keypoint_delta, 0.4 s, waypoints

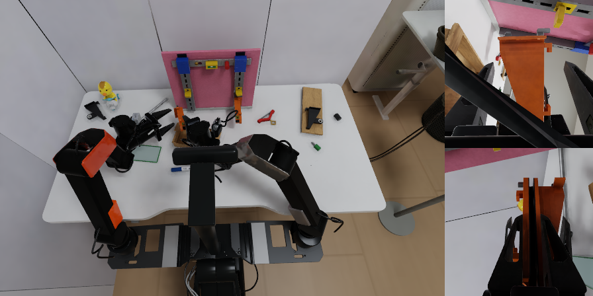R -148 686 510, -51 18 84, -3 97 -23, 16. L -206 698 527, 71 15 69, 0 -98 21, 67. Camera 806, -1 87 49, 100 1 0

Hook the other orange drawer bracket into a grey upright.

R502516502536519513538488521 L488487504512494489492505508
